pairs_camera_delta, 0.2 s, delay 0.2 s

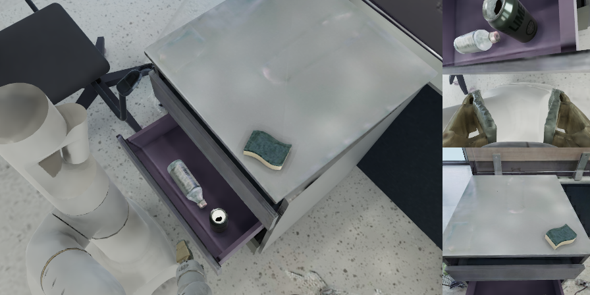R -97 344 1274, -8 -25 97, 51 82 25, 92. Camera 947, 0 -42 -91

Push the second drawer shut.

position x=-4 y=+12 z=+35 rotation rx=+0.5 ry=-0.9 rz=+0.3 grip=+1
